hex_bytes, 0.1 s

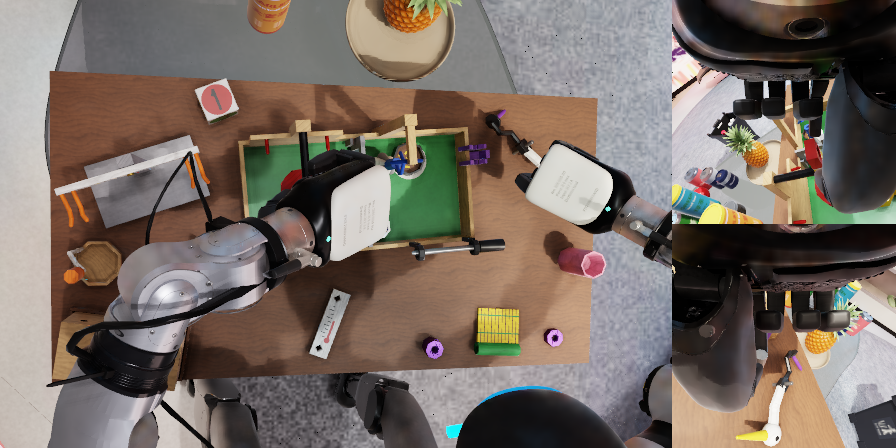R 440 771 19, 14 95 29, 90 0 -44, 13, tips -30 -82 201, -27 -111 211, -11 -72 124, 12 -75 124, 33 -86 130. L 95 657 0, -3 97 24, 100 1 6, 44, tips 3 73 201, 4 134 209, 10 76 122, 32 81 120, 54 87 122. Camera 1016, 18 98 -5, 98 -18 0

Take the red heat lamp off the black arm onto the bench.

800800800800800800FFF80080080080080080080080080080080080080080080080480783C800800800921800800800800800800800800800800800800800800800
